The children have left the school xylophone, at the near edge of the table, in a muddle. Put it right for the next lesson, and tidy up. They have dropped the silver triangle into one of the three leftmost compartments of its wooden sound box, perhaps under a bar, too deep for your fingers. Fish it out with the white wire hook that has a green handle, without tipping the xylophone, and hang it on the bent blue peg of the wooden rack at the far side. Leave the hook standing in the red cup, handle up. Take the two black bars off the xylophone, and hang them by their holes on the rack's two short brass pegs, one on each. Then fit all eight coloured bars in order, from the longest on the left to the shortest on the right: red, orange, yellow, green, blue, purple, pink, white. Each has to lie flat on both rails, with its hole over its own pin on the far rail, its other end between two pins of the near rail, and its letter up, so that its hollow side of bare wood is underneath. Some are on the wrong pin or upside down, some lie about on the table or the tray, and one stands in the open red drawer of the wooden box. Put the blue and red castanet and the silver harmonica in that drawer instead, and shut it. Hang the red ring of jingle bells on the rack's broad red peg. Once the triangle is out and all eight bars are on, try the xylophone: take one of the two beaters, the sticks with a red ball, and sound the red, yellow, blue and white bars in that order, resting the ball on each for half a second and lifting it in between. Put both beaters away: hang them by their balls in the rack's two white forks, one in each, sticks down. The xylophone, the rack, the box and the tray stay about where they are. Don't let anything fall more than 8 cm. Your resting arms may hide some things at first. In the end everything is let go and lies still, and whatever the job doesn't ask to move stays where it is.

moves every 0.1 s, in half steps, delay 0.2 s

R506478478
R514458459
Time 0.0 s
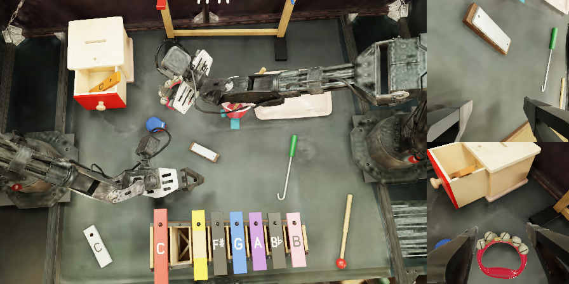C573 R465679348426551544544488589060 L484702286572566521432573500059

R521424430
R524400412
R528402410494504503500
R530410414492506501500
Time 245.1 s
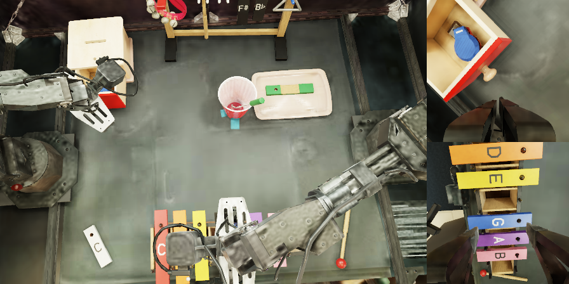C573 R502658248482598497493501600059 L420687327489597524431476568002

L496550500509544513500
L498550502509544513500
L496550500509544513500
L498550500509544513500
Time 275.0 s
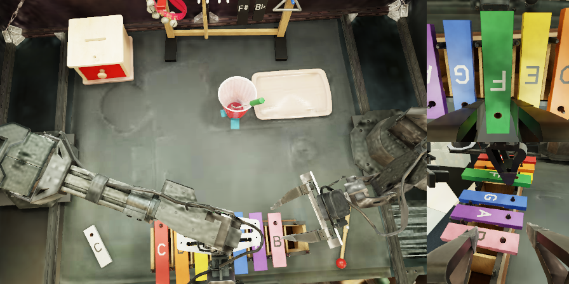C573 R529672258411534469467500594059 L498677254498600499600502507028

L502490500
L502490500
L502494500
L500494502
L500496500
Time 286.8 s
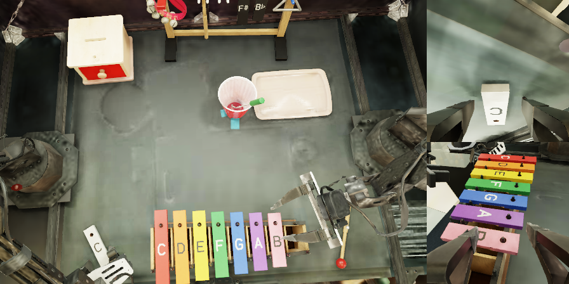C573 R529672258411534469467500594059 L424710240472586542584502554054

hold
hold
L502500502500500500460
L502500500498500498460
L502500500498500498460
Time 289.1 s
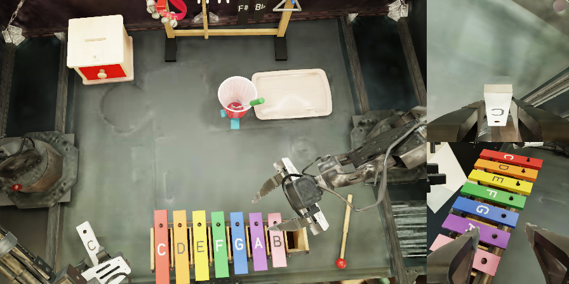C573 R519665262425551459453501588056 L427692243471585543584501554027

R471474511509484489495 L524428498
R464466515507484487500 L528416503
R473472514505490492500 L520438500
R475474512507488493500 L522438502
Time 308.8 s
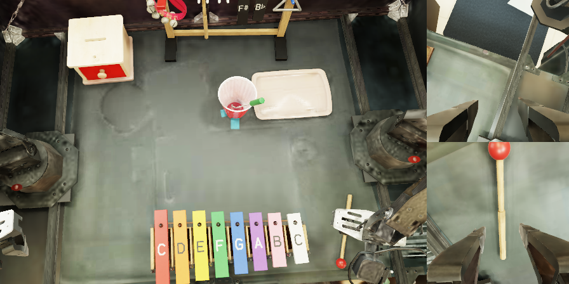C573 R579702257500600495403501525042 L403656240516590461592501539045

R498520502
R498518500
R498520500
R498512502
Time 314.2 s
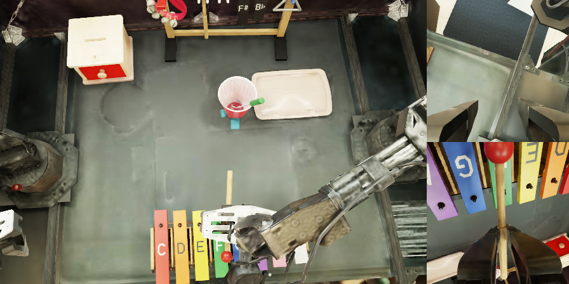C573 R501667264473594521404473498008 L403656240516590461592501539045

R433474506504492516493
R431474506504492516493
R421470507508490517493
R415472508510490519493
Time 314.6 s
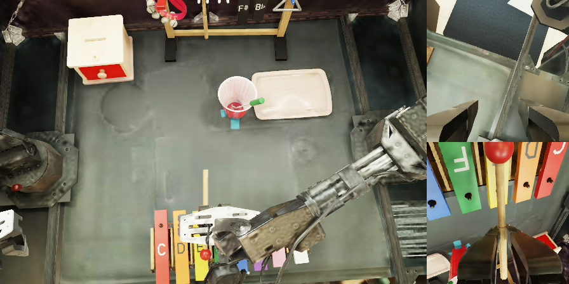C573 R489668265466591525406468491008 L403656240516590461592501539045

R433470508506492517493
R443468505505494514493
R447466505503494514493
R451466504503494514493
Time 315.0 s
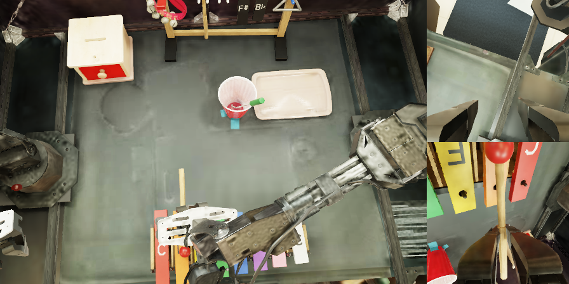C573 R478668265460587528409463483008 L403656240516590461592501539045

R459468506503496512493
R465466505501496512493
R472466503501496510493
R474464504501496510493
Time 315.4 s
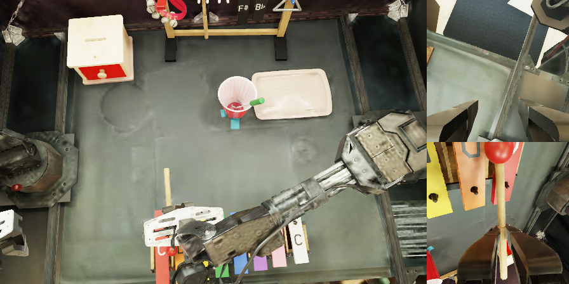C573 R471668266456585529411460479008 L403656240516590461592501539045

R476464504501498510493
R476464504501498510493
R476464504501498510493
R481462506499498510493
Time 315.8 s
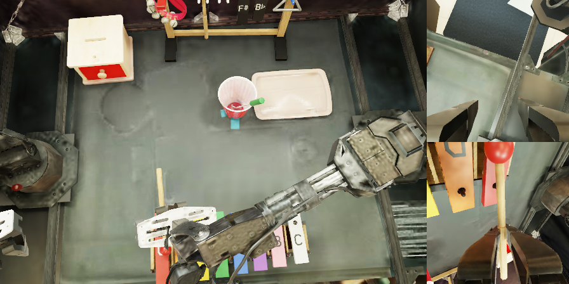C573 R467668266454583530412459477008 L403656240516590461592501539045

R489462505497498510493
R492462503497500510493
R496464504497500508493
R496464504497500506493
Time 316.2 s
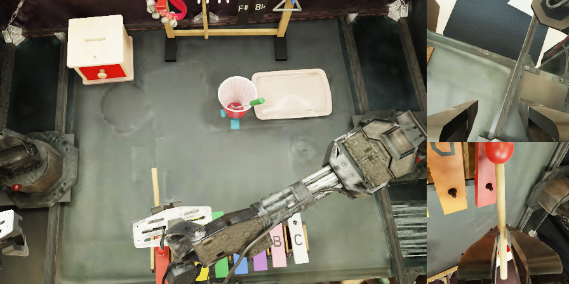C573 R465668266452582530412458476008 L403656240516590461592501539045

R496464502497500506493
R498466502497500506493
R498474502497500506493
R498476502
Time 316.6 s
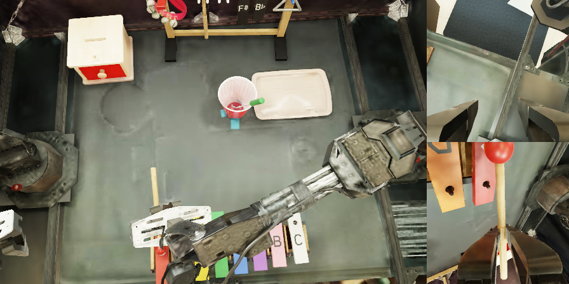C573 R465667266452582530413458476008 L403656240516590461592501539045

R498486502
R500492502
R500494502
hold
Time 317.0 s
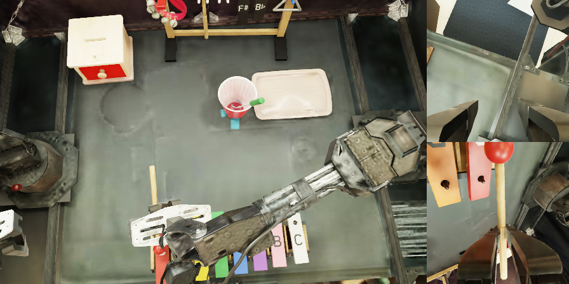C573 R465665266450582530413456476008 L403656240516590461592501539045

hold
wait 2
R500514498
R500528500
R502534500
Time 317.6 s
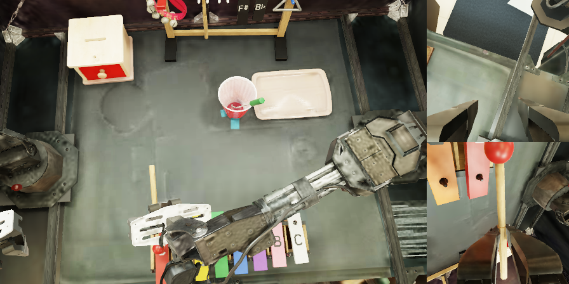C573 R465664266450581529414455476008 L403656240516590461592501539045

R502536502
R502532502
R504530502
R504524502
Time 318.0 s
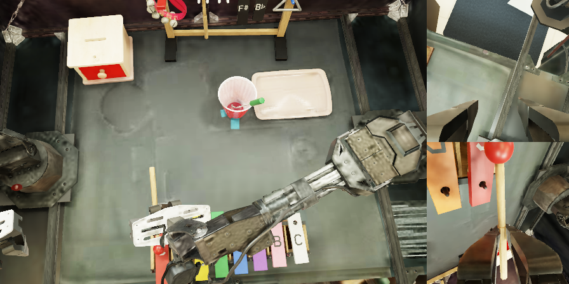C573 R464668266449581529414455476008 L403656240516590461592501539045

R504514502
R504514502
R504516502
R504514502
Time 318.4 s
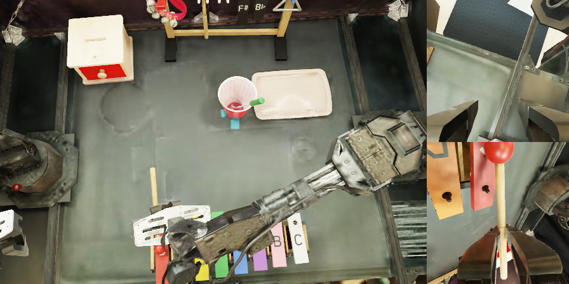C573 R464669266449581529414454476008 L403656240516590461592501539045

R504514502
R504516502
R504514502
R502490502
R502466500
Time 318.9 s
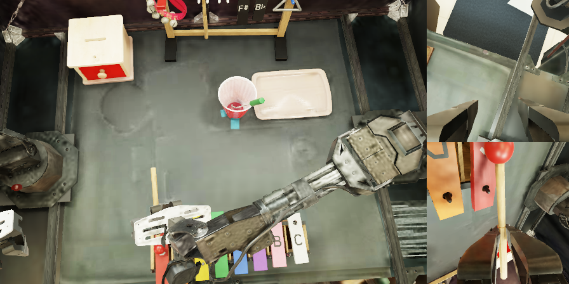C573 R464670266449581529414454477008 L403656240516590461592501539045

R514456499
R524454498
R550464499
R570476500
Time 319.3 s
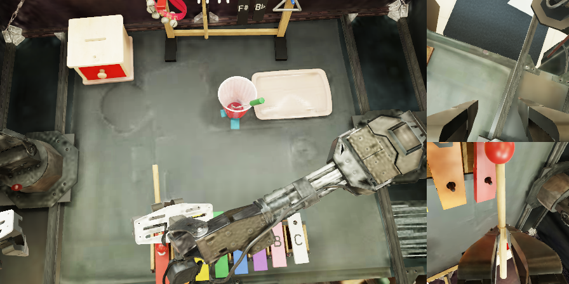C573 R466667268451582531413457477008 L403656240516590461592501539045

R577488497
R555494491
R545502492
R541510494
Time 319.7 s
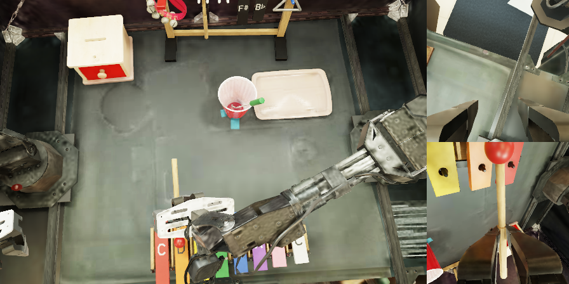C573 R477664270451582531413456477008 L403656240516590461592501539045

R533506495
R519512490
R509518489
R503522490
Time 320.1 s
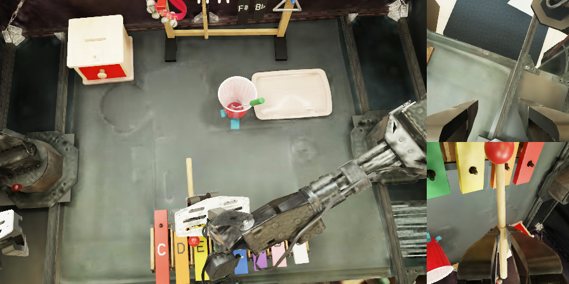C573 R483666270451582530413456477008 L403656240516590461592501539045

R503518490
R503514490
R501512490
R501514490
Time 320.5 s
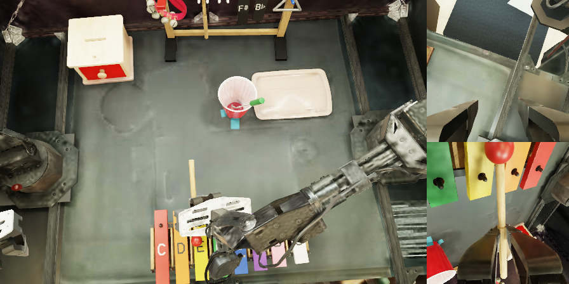C573 R484669270451581530413456477008 L403656240516590461592501539045

R501518488
R501520490
R501516488
R503514488
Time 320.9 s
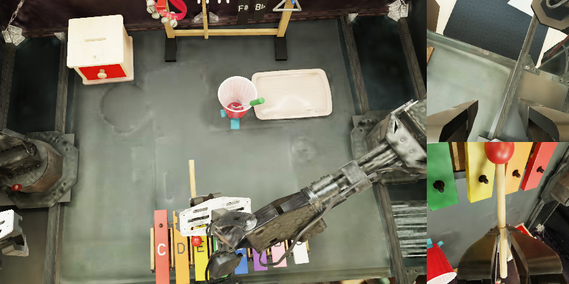C573 R484670270449581530414455477008 L403656240516590461592501539045

R503516488
R503516488
R503516490
R503514488
R503514490
R503514490
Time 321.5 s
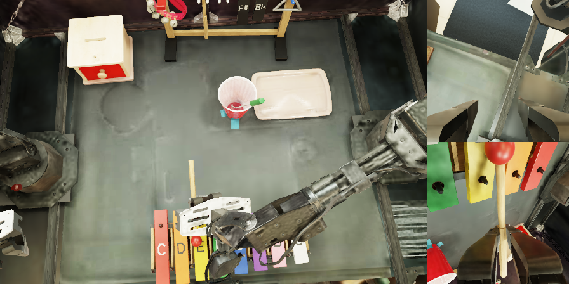C573 R484670270449581530414454477008 L403656240516590461592501539045

R503510492
R503506492
R505504492
R502502496
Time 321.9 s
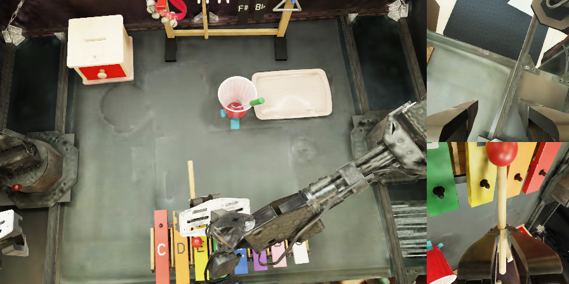C573 R484672270449581530414455477008 L403656240516590461592501539045

hold
hold
hold
hold
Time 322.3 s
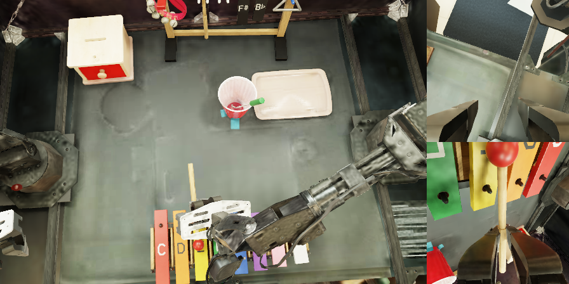C573 R484672269449581529414455477008 L403656240516590461592501539045

hold
R500478502
R500452502
R512442503
R522432506
R543442512497502508494
R565460516499502508494
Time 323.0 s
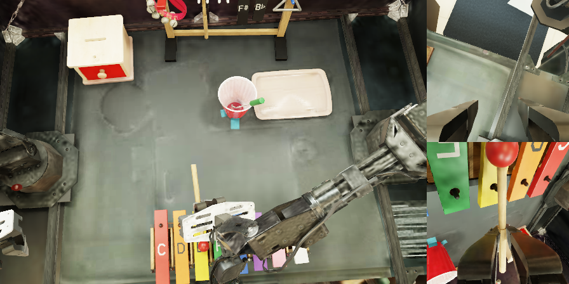C573 R487670268452583530412459475008 L403656240516590461592501539045

R575474517499502508494
R547478514497502506494
R537486513497502506494
R537494517497504506494
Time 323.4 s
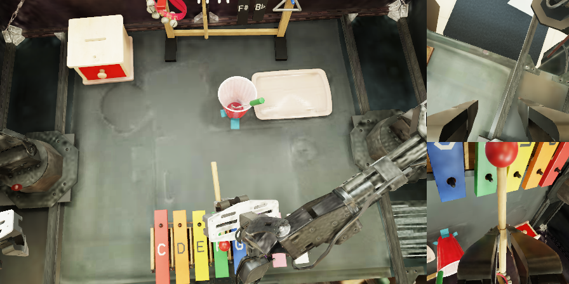C573 R498667268452582530413458474008 L403656240516590461592501539045

R527510515497504506494
R511522509497502506494
R499524512499502506494
R493518513499504506494
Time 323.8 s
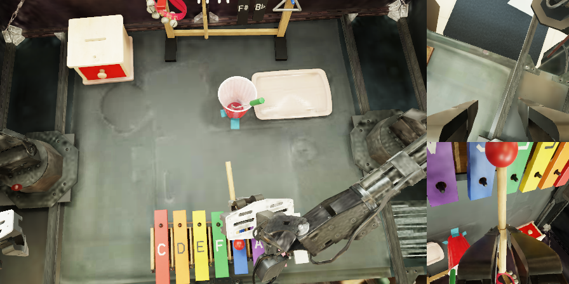C573 R505670269452582530413458475008 L403656240516590461592501539045

R491508509499504506494
R493502509
R495502508
R495502508
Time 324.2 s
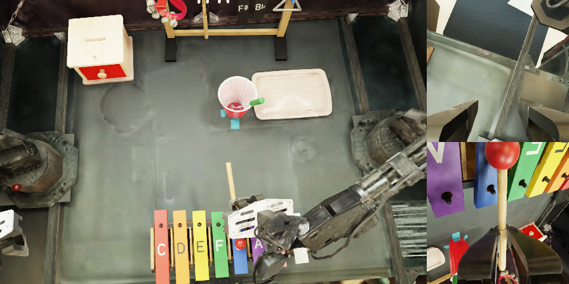C573 R505673270450581529414456475008 L403656240516590461592501539045

R495500508
R495500508
R495500508
R495500508
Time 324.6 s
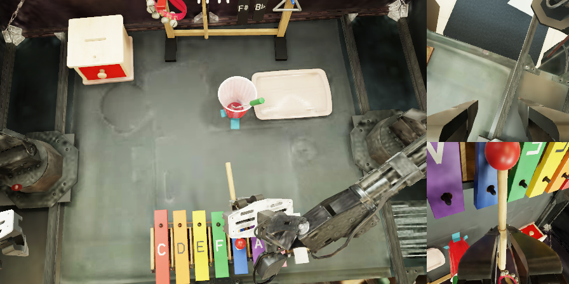C573 R505673270450581529414455475008 L403656240516590461592501539045

R495478506
R498454504
R510442505
R522432502
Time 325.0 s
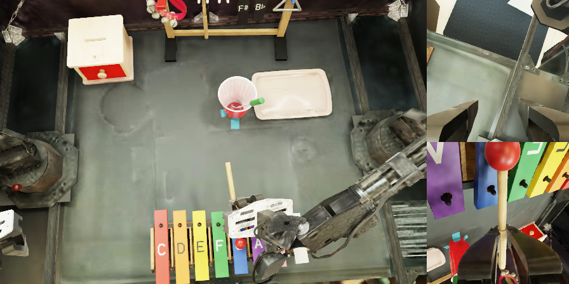C573 R505673270450581530414456475008 L403656240516590461592501539045

R546448500496500504494
R566466500
R580484499
R584490502
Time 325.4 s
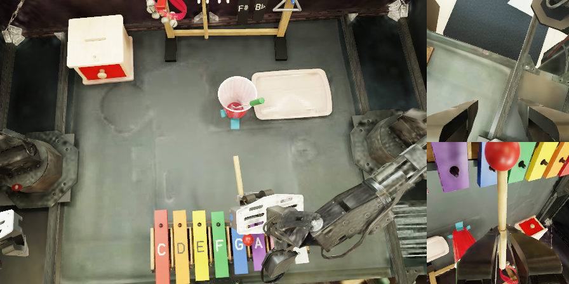C573 R511666272451581531413457476008 L403656240516590461592501539045

R584494504
R584494506
R572502507
R562508504
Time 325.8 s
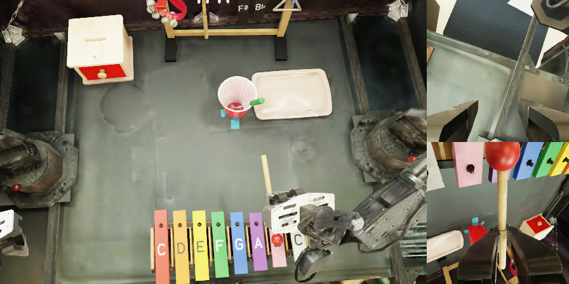C573 R525666272451582530413457476008 L403656240516590461592501539045

R538526504
R520538502
R506536501
R500532498
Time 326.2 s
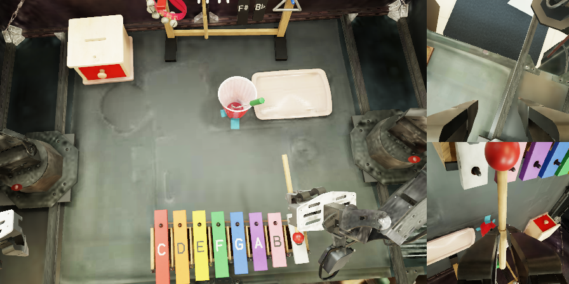C573 R535669273451582530413456476008 L403656240516590461592501539045

R500518498
R500510498
R500504498
R502504498
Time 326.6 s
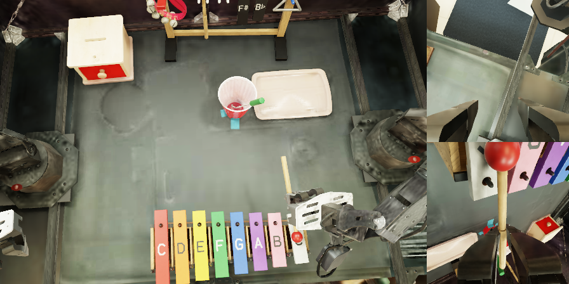C573 R535674273450581530414456477008 L403656240516590461592501540045

R500504498
R500504498
R502504498
R502504498
R502488498
R500474500
R500458498
R496446496
R495454493495500506494
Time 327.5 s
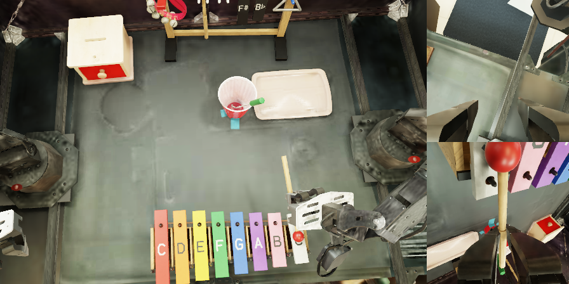C573 R536673274451582531413457476008 L403656240516590461592501540045

R495468493495500506494
R493478493
R493480493
R492482495
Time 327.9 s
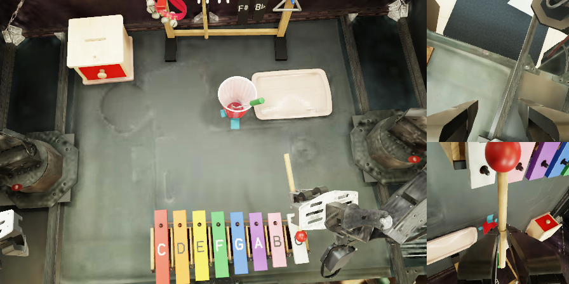C573 R536669274451582531413457476008 L403656240516590461592501540045

R492482495
R494486497
R496492500
R498494502
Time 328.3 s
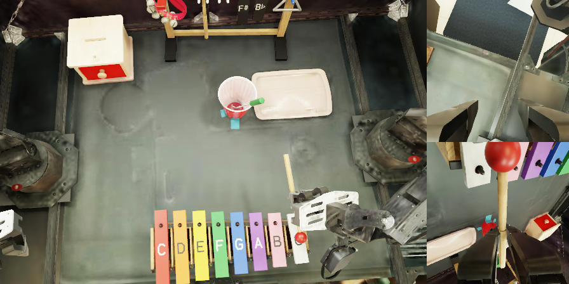C573 R536668273450581530413456477008 L403656240516590461592501540045

hold
hold
hold
hold
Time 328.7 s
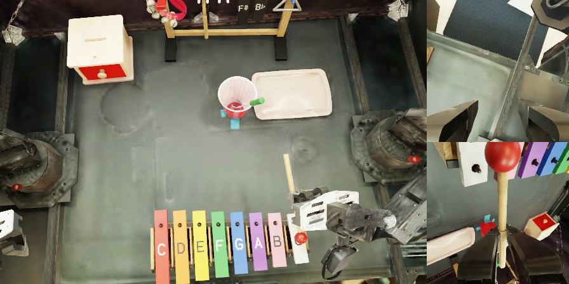C573 R536667273450581530414455477008 L403656240516590461592501540045

R487494505490506501494
R473484510478514504494
R462476519467520507494
R458472522463524509494
R454470520461524510494
R452470520461524510494
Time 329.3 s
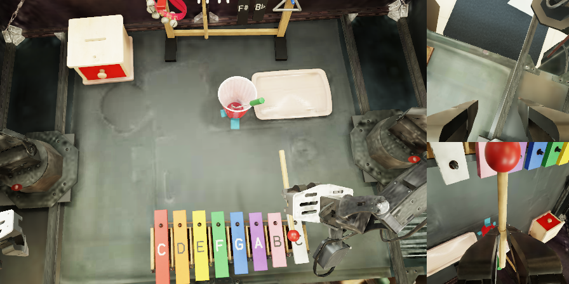C573 R531664275450583523414451489008 L403656240516590461592501540045

R450468519461524512494
R450466521461524514494
R450466521461524514494
R448466523460524516494
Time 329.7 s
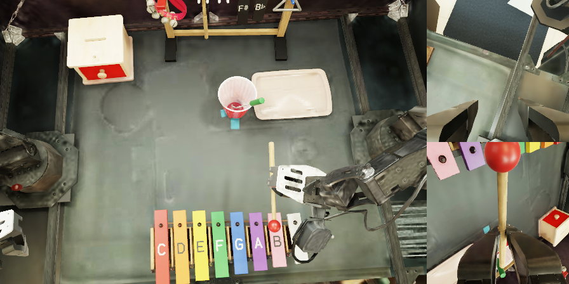C573 R523659279447584511417445512008 L403656240516590461592501540045

R449468529460524516494
R451470534460526518494
R454474542460528516494
R458478546462528517494
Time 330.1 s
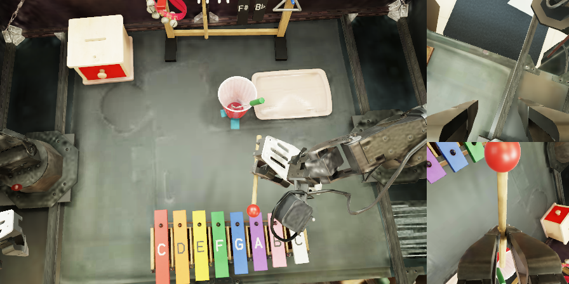C573 R514654284440580501426443535008 L403656240516590461592501540045

R463484551464528515494
R467490555466528515494
R473500558469530513494
R478506560469530511494
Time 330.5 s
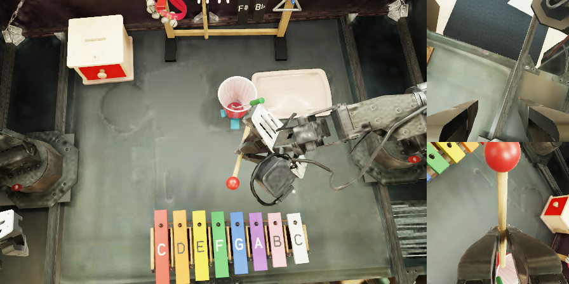C573 R507649292432573495439446558008 L403656240516590461592501540045

R480506560471530511494
R480508562471530513494
R480508562473530514494
R480510564473530514494
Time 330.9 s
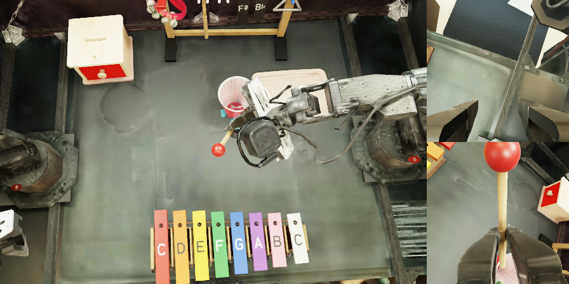C573 R502648303425566496454453575008 L403656240516590461592501540045

R478514564473530512494
R478516564473530512494
R478516564475530514494
R480516564475530514494
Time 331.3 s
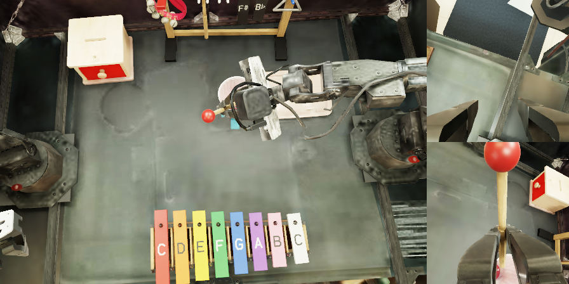C573 R498647314418558500472461588008 L403656240516590461592501540045

R480514564475530514494
R480514566477530514494
R480514566476530516494
R480514568478530516494
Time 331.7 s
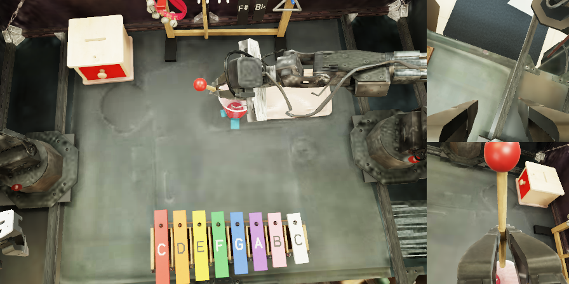C573 R494647325414550506490471595008 L403656240516590461592501540045

R484518569479530514494
R487520571481532514494
R494526570481532514494
R500530568481532514494
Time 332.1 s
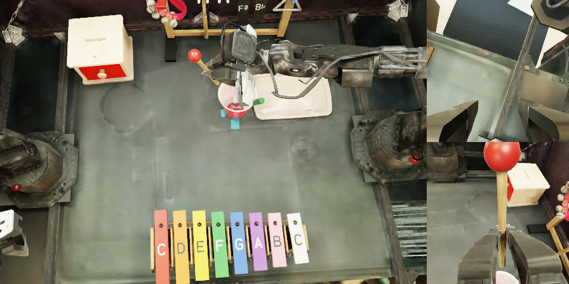C573 R490648336411543516509482598008 L403656240516590461592501540045

R510538567481534512494
R516544566481534510494
R522546562481534508494
R527552559484532504494
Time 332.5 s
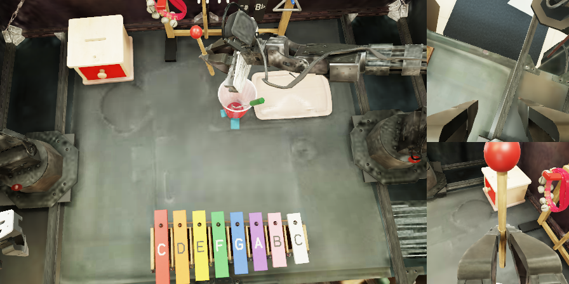C573 R489651347411537528528494596008 L403656240516590461592501540045

R529552557486532505494
R531552557486532505494
R531552557487534505494
R533550555488534503494
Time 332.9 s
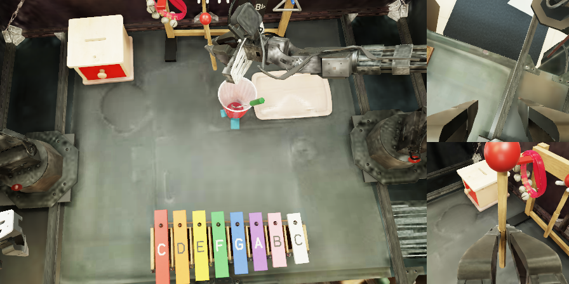C573 R492658357416535540545504589008 L403656240516590461592501540045

R525540538492524501494
R523536534494520499494
R523536532494520499494
R523534532494520501494
